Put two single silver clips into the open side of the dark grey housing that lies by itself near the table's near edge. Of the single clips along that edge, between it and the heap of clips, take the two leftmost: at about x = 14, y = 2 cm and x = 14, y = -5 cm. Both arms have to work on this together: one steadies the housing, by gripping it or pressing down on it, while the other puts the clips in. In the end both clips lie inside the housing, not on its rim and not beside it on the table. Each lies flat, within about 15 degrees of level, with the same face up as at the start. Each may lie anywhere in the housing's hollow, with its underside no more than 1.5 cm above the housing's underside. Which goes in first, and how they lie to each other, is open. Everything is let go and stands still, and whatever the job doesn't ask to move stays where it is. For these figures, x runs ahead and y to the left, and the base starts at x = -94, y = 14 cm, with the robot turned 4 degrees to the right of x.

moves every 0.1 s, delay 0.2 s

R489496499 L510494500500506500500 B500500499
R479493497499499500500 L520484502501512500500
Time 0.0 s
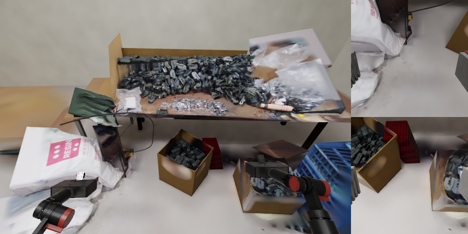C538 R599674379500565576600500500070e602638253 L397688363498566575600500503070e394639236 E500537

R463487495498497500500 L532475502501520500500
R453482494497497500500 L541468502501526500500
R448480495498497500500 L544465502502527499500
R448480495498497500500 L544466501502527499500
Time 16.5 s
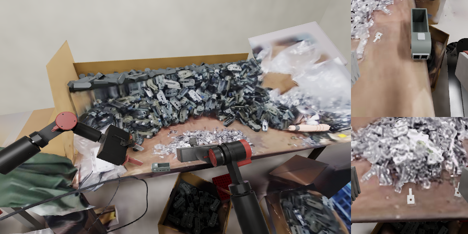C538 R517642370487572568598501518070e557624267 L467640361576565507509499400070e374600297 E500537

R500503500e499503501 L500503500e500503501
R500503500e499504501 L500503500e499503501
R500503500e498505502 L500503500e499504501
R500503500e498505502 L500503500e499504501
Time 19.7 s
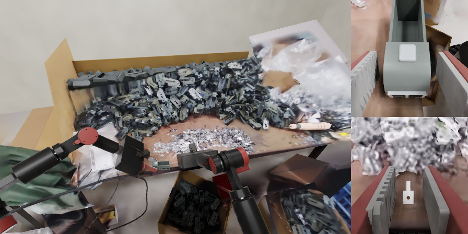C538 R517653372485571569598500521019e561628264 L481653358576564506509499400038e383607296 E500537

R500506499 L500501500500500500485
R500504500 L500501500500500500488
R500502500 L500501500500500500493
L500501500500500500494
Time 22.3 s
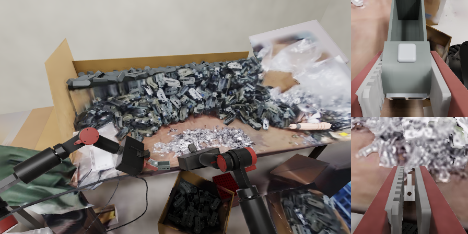C538 R514648369469572562589500545007e566628268 L482653358577564506509499400025e383607296 E500537

R476482484500472500493
R472490484500472500493
R469496486500472501493
R467503489500471501493
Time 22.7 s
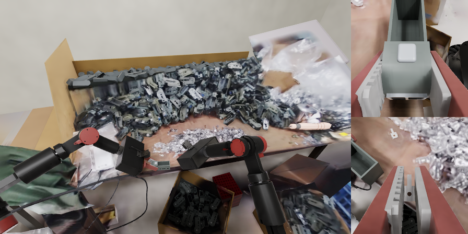C538 R504640362446572544563500578007e570625277 L482653358577564506509499400025e383607296 E500537

R468507492500471500493
R474508497500477500493
R480508500500482501493
R487507501500491500493
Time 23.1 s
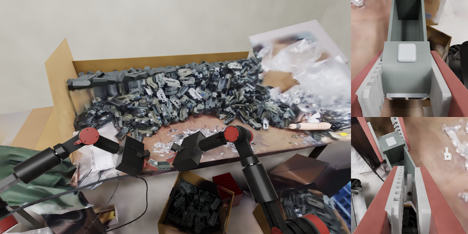C538 R492643358433572519527500596007e570619285 L482653358577564506509499400025e383607296 E500537

R492504501
R496502501
hold
hold
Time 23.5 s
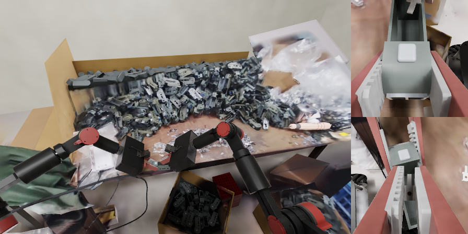C538 R488645358431572513519500598007e569615289 L482653358577564506509499400025e383607296 E500537

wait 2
R497503501
R494506502
R495507501
R496506501
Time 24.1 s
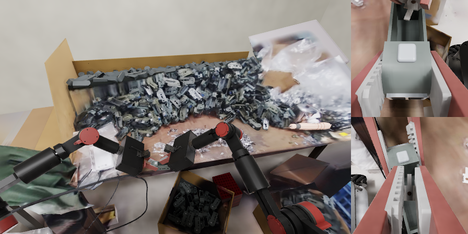C538 R486646359431572513519500598007e568615289 L482653358577564506509499400025e383607296 E500537

R497504501
R498502501
hold
hold
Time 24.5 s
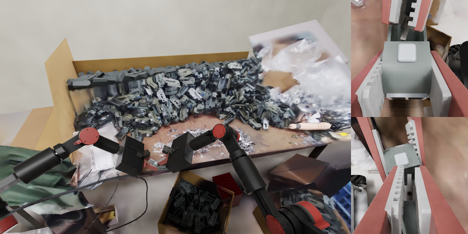C538 R485648359431572513519500598007e568614289 L482653358577564506509499400025e383607296 E500537

hold
hold
R500501500500499500514
R500501500500499500508
hold
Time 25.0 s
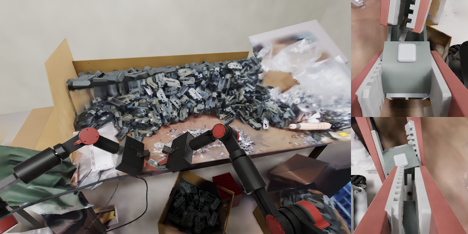C538 R485648359432572513519500598011e567614289 L482653358577564506509499400025e383607296 E500537

hold
hold
hold
hold
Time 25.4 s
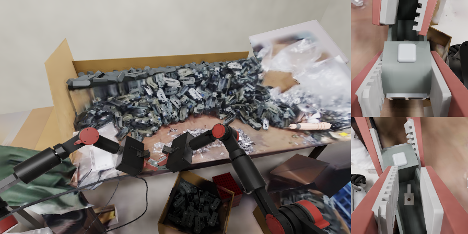C538 R485648359432572513518500598015e568615288 L482653358577564506509499400025e383607296 E500537

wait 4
R507494502500509500506
R513489505500517500506
R527493509500528500500
R538496513500537500500
R543500514500539500500
R543502514500539500500
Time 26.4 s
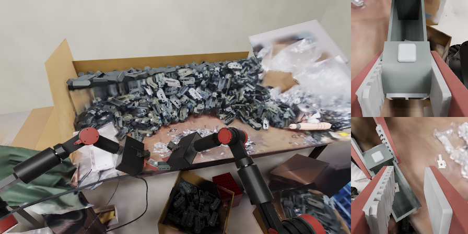C538 R495643364442571539556501583021e568621280 L482653358577564506509499400025e383607296 E500537

R542505514500539499500
R541506513500539499500
R541508513501539499500
R542509513501538499500
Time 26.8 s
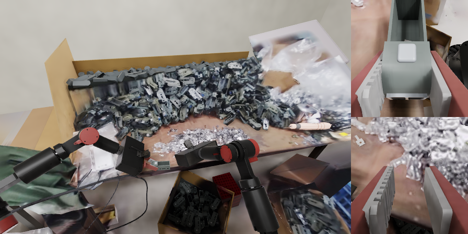C538 R514645370474572564593501537021e564626270 L482653358577564506509499400025e383607296 E500537

R536510511500533500500
R529510509500529500500
R521510507500515499500
R514511505500503499500 L500500500500500500490
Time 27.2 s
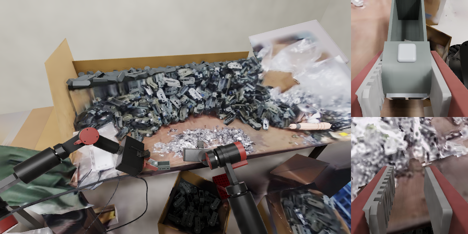C538 R530650375509572569599502486021e558625267 L482653358577564506509499400025e383607296 E500537

R509510503 L500500500500500500504
R504508501
R501504500
L500500500500500500490
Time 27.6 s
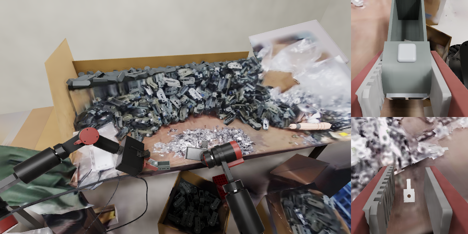C538 R533652377511572569599501484021e557624268 L482653358577564506509499400025e383607296 E500537

L500500500500500500504
hold
R500504500500499500500
R500507500500497500500
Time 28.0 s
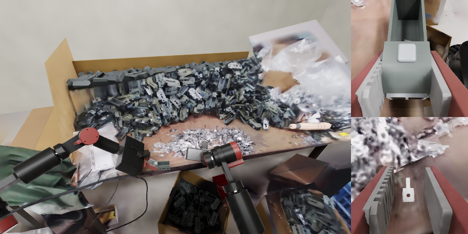C538 R533653377511572569599501483021e558625267 L482653358577564506509499400025e383607296 E500537

R500507499
R500506499
R500504500
R500502500
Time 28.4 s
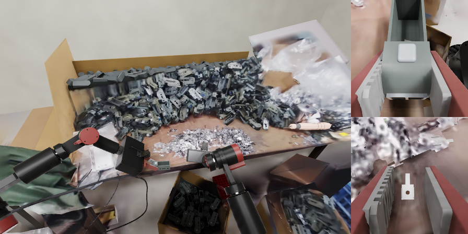C538 R533655376509572569599501486021e559626267 L482653358577564506509499400025e383607296 E500537

hold
hold
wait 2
R500501500500499500479
R500501500500499500479
